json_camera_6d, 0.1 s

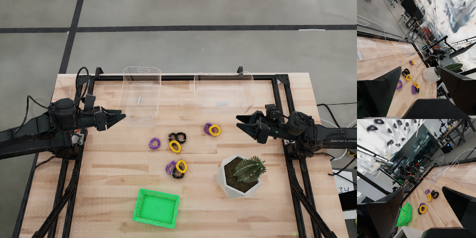R 217 9 888, -97 -22 12, 19 -32 93, 80. L -208 -17 888, 93 -18 33, 36 17 -92, 80. Camera 1024, -2 -41 -91
{"right": {"position": [0.217, 0.009, 0.888], "rotation": [0.169, -0.921, -0.350, 0.190, -0.318, 0.929], "gripper": 0.080}, "left": {"position": [-0.208, -0.017, 0.888], "rotation": [-0.109, -0.970, -0.217, 0.357, 0.166, -0.919], "gripper": 0.080}}

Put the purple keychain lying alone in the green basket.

{"right": {"position": [0.217, 0.009, 0.888], "rotation": [0.169, -0.921, -0.350, 0.190, -0.318, 0.929], "gripper": 0.080}, "left": {"position": [-0.191, -0.003, 0.889], "rotation": [0.041, -0.989, -0.141, 0.482, 0.144, -0.864], "gripper": 0.080}}
